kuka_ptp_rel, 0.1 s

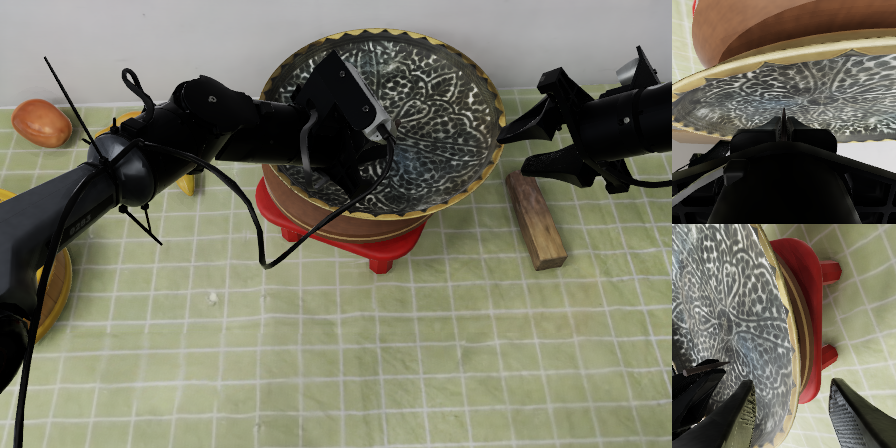R joints -8 92 -71 45 63 8, 373 -202 212, 33 62 -71, -35 -62 -70, 40. L joints -28 110 -83 -64 35 80, 402 -58 190, 32 -76 -57, 92 40 -1, 5. Camera -11 -2 709, 52 -1 -86, -3 -100 -1

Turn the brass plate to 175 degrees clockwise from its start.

R: PTP_REL {A1 0.32, A2 0.17, A3 0.22, A4 0.15, A5 -0.65, A6 -0.13}
R: GRIP(39.9)
L: GRIP(0.0)
